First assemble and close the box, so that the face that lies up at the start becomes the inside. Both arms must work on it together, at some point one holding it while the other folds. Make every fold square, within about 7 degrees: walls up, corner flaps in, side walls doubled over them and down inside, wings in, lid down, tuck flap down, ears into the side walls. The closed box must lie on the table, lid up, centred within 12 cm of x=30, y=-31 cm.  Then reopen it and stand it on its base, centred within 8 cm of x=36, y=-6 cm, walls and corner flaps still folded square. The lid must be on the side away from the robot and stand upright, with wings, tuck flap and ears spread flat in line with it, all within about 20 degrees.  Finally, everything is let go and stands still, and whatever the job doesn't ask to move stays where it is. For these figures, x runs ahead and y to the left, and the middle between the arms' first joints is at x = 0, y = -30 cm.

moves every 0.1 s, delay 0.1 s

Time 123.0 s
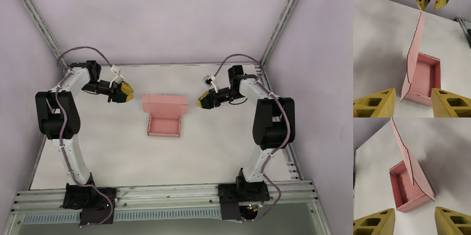C558 R518683382412548505531547583036 L450677386592539501512474404032

R496485500505496510500
R497486500504497509500
R497487500504497508500
R498488499503498507500
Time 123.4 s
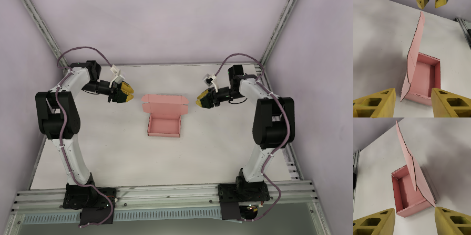C558 R517681382410544505527545585036 L450677386592539501512474404032

R498490499502499505500
R499493500501499503500
R499496499
R500497500
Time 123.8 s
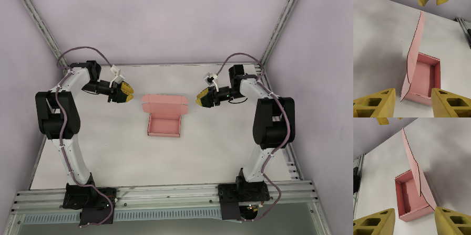C558 R517679382408539505523545586036 L450677386592539501512474404032

hold
hold
hold
R497502503499497501500 L503504501493503499507
R494504506499494503500 L506507503487506498507
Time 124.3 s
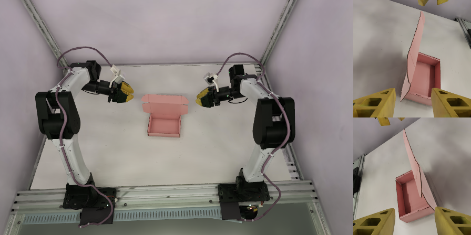C558 R517679382408538504523544587036 L450677386592539501512473404033

R491508507498491504505 L509513504481509497507
R488510503496489505505 L511520499476510496500
R483508497496491504500 L517519490480508496500
R479506491497494503500 L521512483485506497500
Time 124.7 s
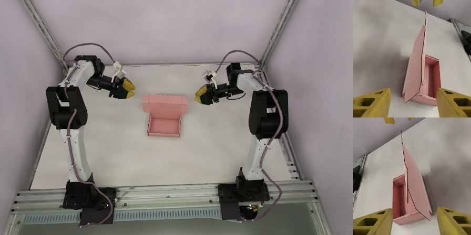C558 R515681387406535499515544588041 L451680391592538491506464407041

R475504488497496502500 L523505481488504497500
R477505490497498501500 L521505485490502497500
R482505493 L518506489492500497500
R488500495 L512504494494499497500
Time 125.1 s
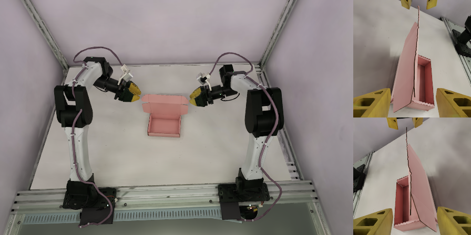C558 R509684385406533494511546588041 L457683387591537483501456410041

R489498496 L511500498498498497500
R489498495 L511498499500498496500
R487498494 L513498497500499496500
R487498493 L515496497501499496500
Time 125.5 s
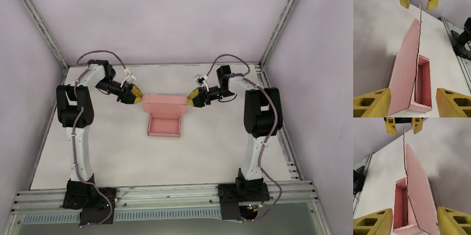C558 R507686386406533494511548587041 L458686386591537482502452413041

R487497494 L515494498502499496500
R491496494 L512493498502499496500
R493494495 L508492500502499496500
R496493495501500499490 L506492499502499495491
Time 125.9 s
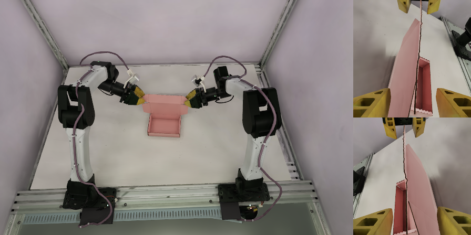C558 R505687385406532493510549587041 L461686386591537482503452412041

R496493494501500499490 L505493498501499495491
R496494493501500499495 L505493498501500495494
R496494493 L505492498501500496500
R497495495 L504493498501500497500
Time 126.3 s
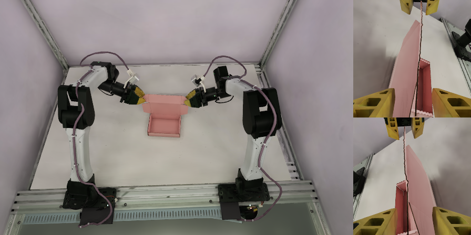C558 R504686385406532493510549587031 L462686386592536483502452413033

R498498498 L503495498
R500502499500500499489 L502497499501500498489
R501504500499500498489 L501500500501500499489
R500503500500500499495 L500502500500500500494
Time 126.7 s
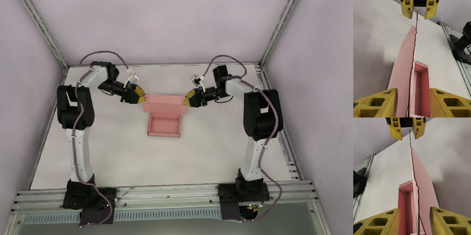C558 R503684384406532493510548587024 L462684386593534483501453412025

R500502499
hold
hold
R500501500500500500489 L500501500500500500489
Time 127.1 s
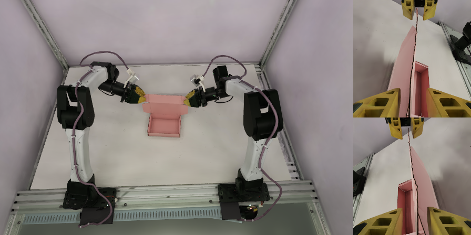C558 R504685384406533494511548587021 L463684386593534483501453412022

R500501500500500500489 L500501500500500500489
R500501500500500500495 L500501500500500500494
hold
hold
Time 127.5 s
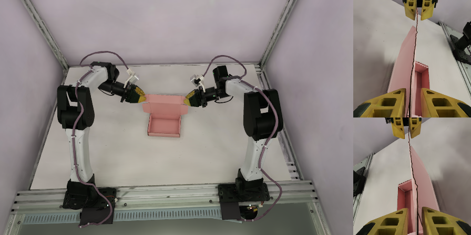C558 R504685384406533494511548587010 L463684386593534483501453412012

hold
R500500500500500500489 L500500500500500500489
R500500500500500500489 L500500500500500500489
hold
hold
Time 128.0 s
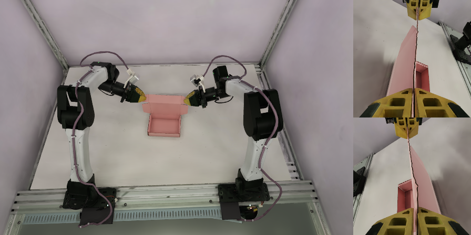C558 R504685384406533494511548587000 L463684386593534483501453412000

hold
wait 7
R500500499502506497500 L501500499502494503500
R499500498504512493500 L501499497505488506500
R499499500507517491500 L501499499509483508500
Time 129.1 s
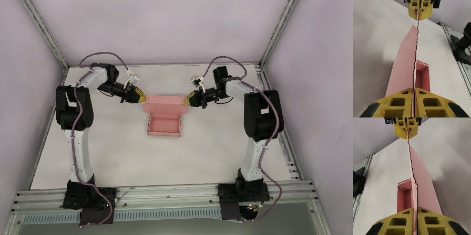C558 R503685382406534495513548587000 L462685384593534485504452412000

R499497509511520490500 L502496510513481509500
R499496514513522490500 L502498518515479509500
R499497515513523490500 L502500522515478509500
R499496515513523491500 L502500522515476508500
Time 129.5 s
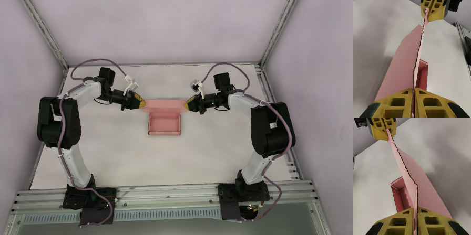C558 R503686379410543512532541586000 L463685378591542502521459412000

R500495516514524492500 L502497522515476508500
R500494516514524492500 L503496522516475507500
R500493515515524493500 L502494522516475507500
R500491515515524494500 L502492522517475506500
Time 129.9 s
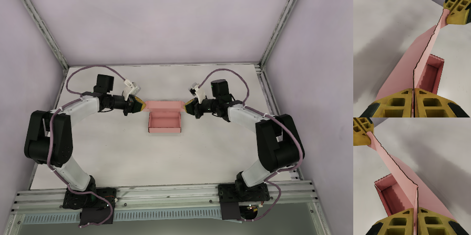C558 R503687378420549534552530580000 L463687378584549524542469415000

R500489514516524495500 L502490522518475505500
R500488514516525496500 L502487521519474503500
R500487514516525496500 L501485521520474503500
R500485514517524497500 L501483521520474502500
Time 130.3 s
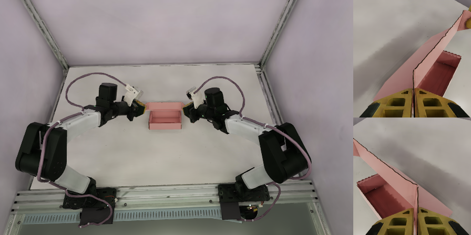C558 R503689378434552554570518569000 L463689377573552545561479424000

R500483513517524498500 L501480522521474501500
R500481512515524499500 L500479521519473501500
R499480511512525500500 L499478521516472501500
R499479511510525500500 L499477520515472502500
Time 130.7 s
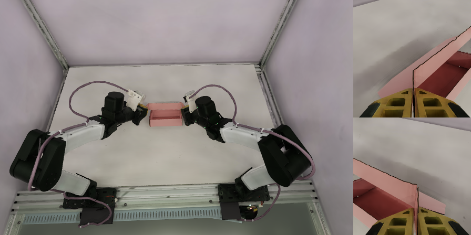C558 R503690379452550572585507552000 L464690377558551563577489438000

R498480510509525501500 L498477519513472502500
R497481511508525500500 L497478517512471501500
R496482512506526500500 L496480516511471501500
R496482513506526500500 L495480516511470502500
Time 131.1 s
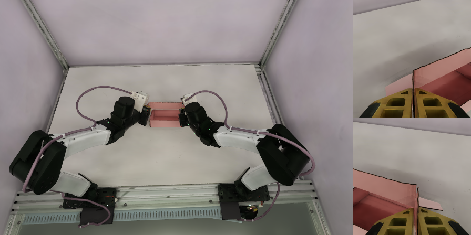C558 R503689378471548583595502532000 L465690378540550577590495457000

R497484512505527500500 L496480516510470502500
R497486510504527501500 L497482517509470503500
R497488508504526501500 L497485516508470503500
R497490506503519501500 L496488514507477503500
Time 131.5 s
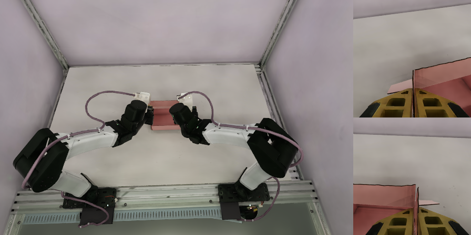C558 R503687380494546589600499508000 L466687379519548586598498479000

R497492505503511501500 L495489512507485502500
R497492505503506502500 L495490511506490502500
R497492506503505501500 L496490511506492502500
R498492506503504501500 L496490511506492502500
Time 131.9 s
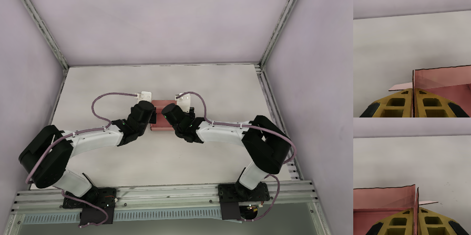C558 R502687380502546589600499499000 L466687380510547587599500488000

R498492507503504501500 L496490512506492502500
R498493506503503501500 L496491510505494501500
R498494504502502500500 L496493507504495501500
R499496502 L497495504503497501500
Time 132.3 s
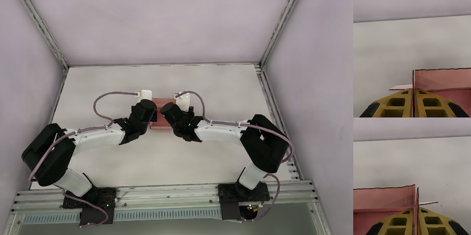C558 R502685381504544590600499496000 L466686382506545589600501493000

R500497501 L498497503502498501500
L499499501
hold
hold
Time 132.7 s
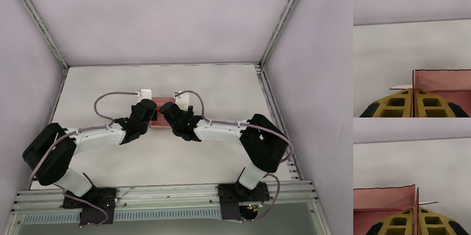C558 R502685381504544590600500495000 L465685382504543590600501495000

hold
R501502500 L499502500
R501504500 L499504500
R501505500 L499506500
R501507500 L499507500
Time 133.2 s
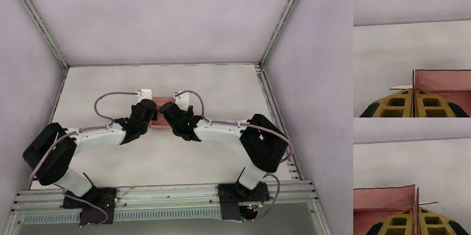C558 R502685381505543590600500495000 L465685383504543590600501495000

R501507500 L499507499
R500506500 L498506499
R500506499500500500514 L498506498499500501514
R500506499500500500512 L498506498499501501512
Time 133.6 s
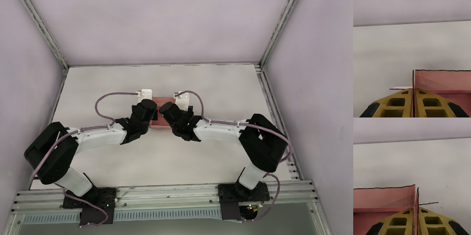C558 R502685381505543590600499494001 L466685383503542591600501496002

R500506499500500500508 L498505498499501500509
R500505500 L499505498
R501505500 L499505498
R501504499 L499503498
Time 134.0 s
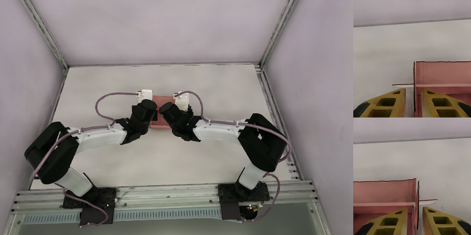C558 R501685381505543590600499494012 L465686383503543590600503495012

R502504499500500500512 L500501499500500498512
R502505498499500499512 L501500500500500498512
R502505498499500499506 L501499500500500498506
R502503499
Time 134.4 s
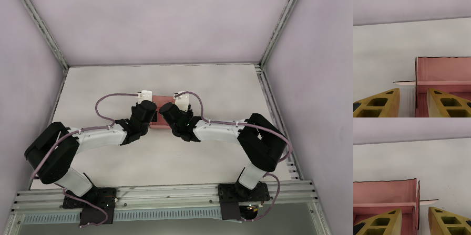C558 R501686382505543590600500494023 L465687382503543590600503495024

R502503499
hold
hold
hold
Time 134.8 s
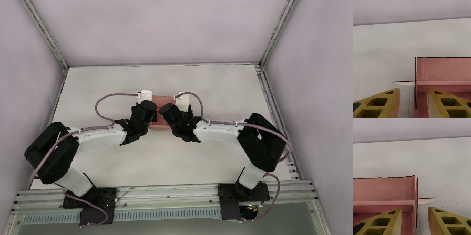C558 R502686381505543590600499494023 L465687382503543590600502495024

R500498495500494500500 L501497495500506500500
R499496491500489500500 L500495491500511500500
R498491485500481501500 L500491485500518500500
R493478484501476504500 L499483484502523500500
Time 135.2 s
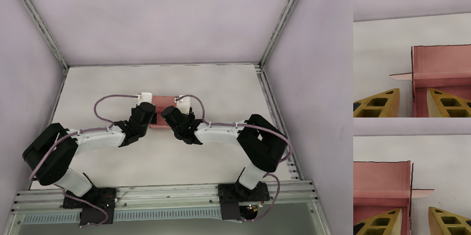C558 R503690379503545589600496499023 L465688380509545589599501489024

R489470482502473505500 L500479482503525499500
R488470481502473505500 L503479479503526500500
R494481489504472500500 L501488487504527503500
R500491498505471497500 L497497496506527507500
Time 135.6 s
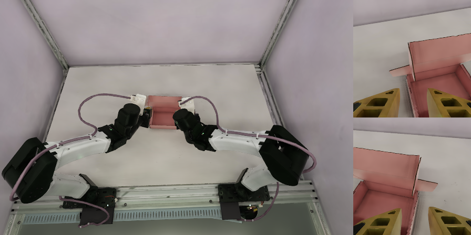C558 R503685372482545587598499521023 L464683374529543585595499469024

R504496504507470494500 L492506502507528510505
R501493505509468494500 L494505503509529510505
R497487504511466496506 L497500503511531508505
R495483504512465497506 L499499503512532508500
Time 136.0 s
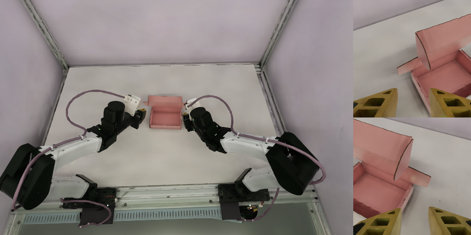C558 R510691374468548582591490541025 L457686375543544579586506450028

R495482503513465497505 L499502502512533508500
R495483501513464496500 L499505501511533509500
R495484500514463496500 L499504501511533508500
R495486500514463496500 L500500503512533508500
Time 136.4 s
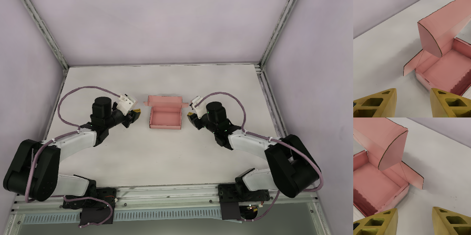C558 R515692377452547574577483561031 L453690377558544569571515431030

R495491500513462495505 L500496506513533507506
R494493501512462494505 L500497506513533507506
R492489506513462495500 L501502505511533507506
R490485509514462496500 L501506504509533508500
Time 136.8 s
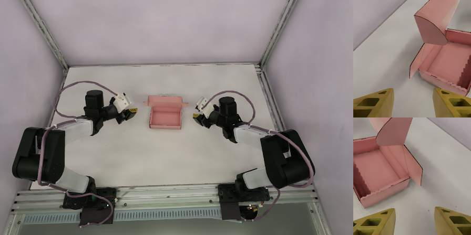C558 R518695379437548561557475578035 L450691382571542556549528417036

R489488507513464496500 L503507504507530507500
R489491503510468496500 L504507501506527506500
R489491500508472497500 L505508497503524504500
R491490497506479500500 L504506493501517502500
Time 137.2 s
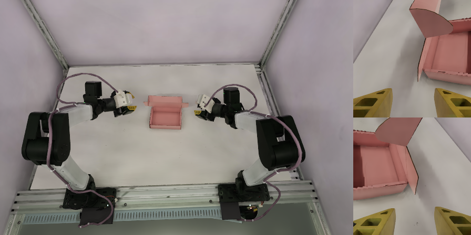C558 R518696384426548547532464588035 L450692387580544541524539411038

R493491497505481501506 L502505493500515501505
R494493498503482501506 L502504495499514501505
R494492502504482500500 L501504500499514502500
R495491503504482500500 L501505500499514502500
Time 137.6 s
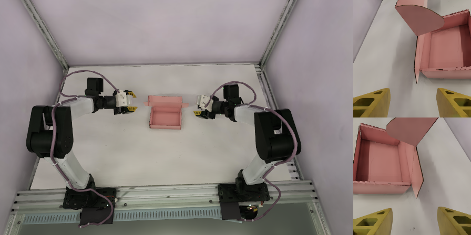C558 R517697385422550538517459590041 L450694388583546533511544411042

R495491499503485501500 L500505495498512501500
R496491496501488503500 L500504492497509499500
R496490493500491504500 L500503490495506498500
R496488495499493505500 L500501492495505497500
